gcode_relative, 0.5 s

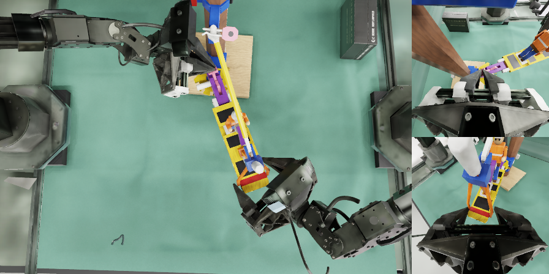R -114 -65 135, 55 57 -62, 67 -74 -9, 74. L 102 20 163, -1 -78 -62, -100 1 0, 2. Camera -154 8 795, 17 3 -98, 1 -100 -3

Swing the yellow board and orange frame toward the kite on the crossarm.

T1 G91 G1 X15.0 Y-29.9 Z0.1 A-0.2 B-0.1 C8.3 S74.3
T2 G91 G1 X-0.6 Y0.8 Z-0.4 A0.0 B0.1 C0.1 S1.6
